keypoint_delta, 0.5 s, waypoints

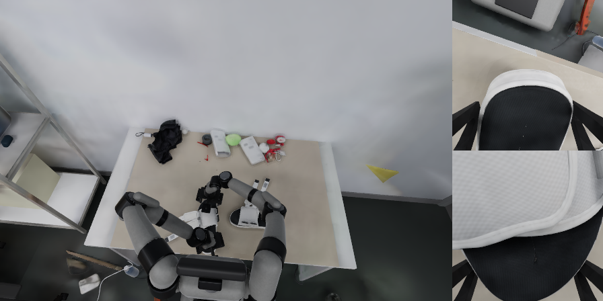R -54 1230 502, -3 99 -16, -99 -1 16, 86. L -49 1231 285, -6 100 3, -96 -5 -29, 83. Camera 1292, 2 82 57, 100 -3 0

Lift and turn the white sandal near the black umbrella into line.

R516499499479500484504500518 L472497519531502536473498491
